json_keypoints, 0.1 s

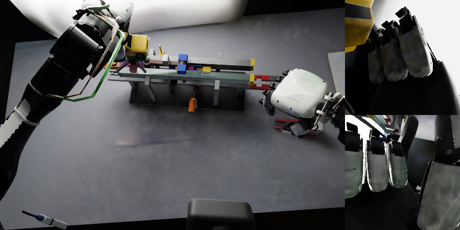R 343 -138 168, -45 54 -71, -73 -68 -5, 29, tips 48 101 69, 50 47 74, 23 76 8, 36 74 -7, 49 74 -22. L 483 230 259, -3 -35 -94, 100 -1 -3, 48, tips 26 -117 65, 26 -43 69, 13 -81 2, 28 -79 -10, 44 -78 -23. Camera 142 22 852, 28 12 -95, 7 -99 -11
{"right": {"points": [397.8, -202.2, 253.3, 361.1, -120.8, 169.4, 325.5, -154.4, 166.7], "thumb": [47.9, 100.6, 69.2], "index": [50.2, 47.0, 73.9], "middle": [23.2, 75.7, 8.3], "ring": [35.7, 74.4, -7.2], "little": [48.9, 74.5, -22.2]}, "left": {"points": [486.3, 272.1, 371.1, 516.8, 229.7, 257.8, 448.4, 230.5, 259.7], "thumb": [25.7, -116.5, 65.5], "index": [26.1, -42.9, 68.5], "middle": [12.8, -80.7, 2.5], "ring": [28.3, -79.3, -10.3], "little": [44.1, -78.0, -23.0]}}

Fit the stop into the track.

{"right": {"points": [397.8, -201.9, 253.3, 363.3, -118.6, 169.5, 323.2, -156.4, 166.5], "thumb": [47.9, 99.8, 69.0], "index": [50.2, 47.8, 73.6]}, "left": {"points": [486.9, 271.1, 397.5, 520.9, 227.9, 284.5, 446.3, 228.9, 286.3], "thumb": [25.7, -116.6, 65.5], "index": [26.2, -43.7, 68.4], "ring": [28.4, -79.3, -10.2]}}
